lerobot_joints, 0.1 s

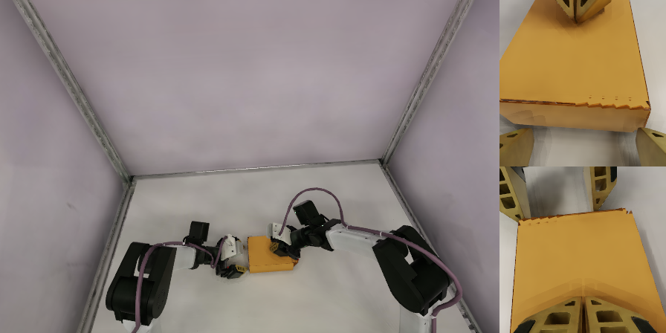R joints 27 113 65 -10 -39 -46, 347 -15 53, 9 74 -66, 99 -12 1, 0. L joints -13 115 52 2 55 60, 334 89 24, 8 -86 -50, -100 -7 -4, 66. Camera -41 63 884, 68 -2 -73, -7 -100 -3
{"right_j1.pos": 26.8, "right_j2.pos": 113.0, "right_j3.pos": 65.2, "right_j4.pos": -9.8, "right_j5.pos": -38.5, "right_j6.pos": -46.2, "right_grip.pos": 0, "left_j1.pos": -12.6, "left_j2.pos": 114.9, "left_j3.pos": 51.6, "left_j4.pos": 1.6, "left_j5.pos": 55.1, "left_j6.pos": 59.6, "left_grip.pos": 71}

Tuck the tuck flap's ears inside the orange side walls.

{"right_j1.pos": 26.9, "right_j2.pos": 113.7, "right_j3.pos": 65.0, "right_j4.pos": -11.2, "right_j5.pos": -38.0, "right_j6.pos": -46.4, "right_grip.pos": 0, "left_j1.pos": -12.2, "left_j2.pos": 115.5, "left_j3.pos": 50.3, "left_j4.pos": 1.5, "left_j5.pos": 55.6, "left_j6.pos": 59.0, "left_grip.pos": 72}
